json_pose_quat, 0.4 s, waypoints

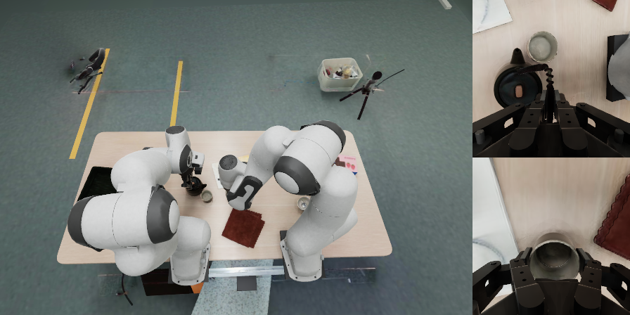R 250 58 34, 0 0 -100, -100 0 0, 54. L 255 247 133, -29 0 -96, -96 8 28, 8. Camera -175 28 1186, 48 0 -88, -3 -100 -2
{"right": {"position": [0.250, 0.058, 0.034], "rotation": [0.000, 0.708, -0.706, -0.001], "gripper": 0.054}, "left": {"position": [0.255, 0.247, 0.133], "rotation": [0.107, 0.671, -0.727, -0.097], "gripper": 0.008}}

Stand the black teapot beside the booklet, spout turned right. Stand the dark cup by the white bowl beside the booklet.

{"right": {"position": [0.252, 0.056, 0.029], "rotation": [0.000, 0.709, -0.705, 0.000], "gripper": 0.014}, "left": {"position": [0.260, 0.248, 0.131], "rotation": [0.111, 0.667, -0.731, -0.097], "gripper": 0.000}}
